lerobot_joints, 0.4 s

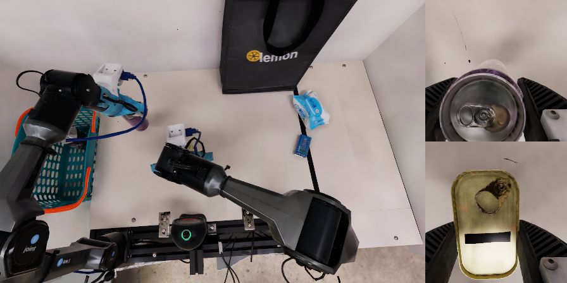R joints 59 108 -86 -10 67 56, 233 41 245, 19 2 -98, 14 -99 1, 53. L joints -13 98 -86 1 66 -2, 388 205 303, 27 -5 -96, -20 -98 -1, 57. Camera 112 -32 852, 29 -2 -96, -6 -100 0
{"right_j1.pos": 59.3, "right_j2.pos": 108.3, "right_j3.pos": -86.4, "right_j4.pos": -10.2, "right_j5.pos": 66.6, "right_j6.pos": 56.4, "right_grip.pos": 57, "left_j1.pos": -13.5, "left_j2.pos": 98.4, "left_j3.pos": -86.0, "left_j4.pos": 0.7, "left_j5.pos": 66.4, "left_j6.pos": -1.5, "left_grip.pos": 62}

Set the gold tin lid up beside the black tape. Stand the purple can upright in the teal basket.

{"right_j1.pos": 56.5, "right_j2.pos": 99.4, "right_j3.pos": -76.5, "right_j4.pos": -10.4, "right_j5.pos": 65.3, "right_j6.pos": 56.4, "right_grip.pos": 13, "left_j1.pos": -10.1, "left_j2.pos": 92.0, "left_j3.pos": -83.9, "left_j4.pos": 0.9, "left_j5.pos": 66.5, "left_j6.pos": -3.2, "left_grip.pos": 18}
